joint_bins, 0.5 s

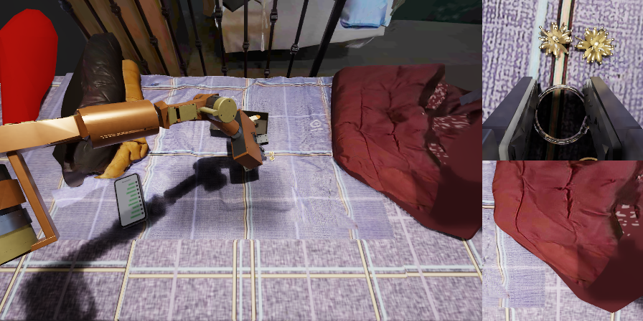R joints 158 -68 -64 -115 15 127 -4, 428 -460 327, 28 0 -96, 2 -100 1, 84. L joints -1 98 -32 -28 -64 41 46, 476 -69 27, 2 -55 -84, -99 -13 6, 21. Camera 170 2 586, 45 0 -89, 0 -100 0

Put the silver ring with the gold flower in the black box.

128 128 128 128 128 128 128 254 139 101 132 56 187 138 20 59
